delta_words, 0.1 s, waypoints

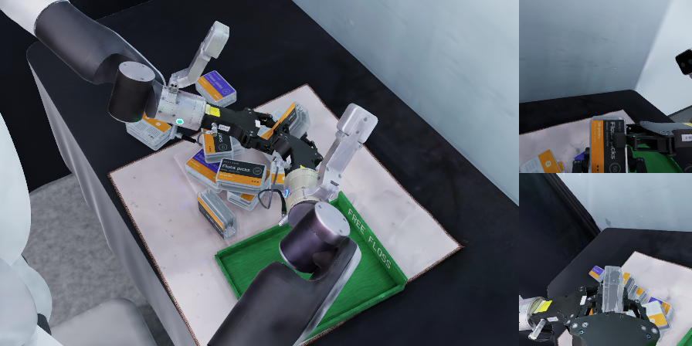R 60 739 661, -5 26 97, 82 57 -11, 29. L 34 764 675, 94 34 -5, 5 -26 -96, 57. Camera 932, 0 79 61, 100 0 0

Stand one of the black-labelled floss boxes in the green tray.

R tipaway 0 close 29 L down 1 tipleft 1 open 12
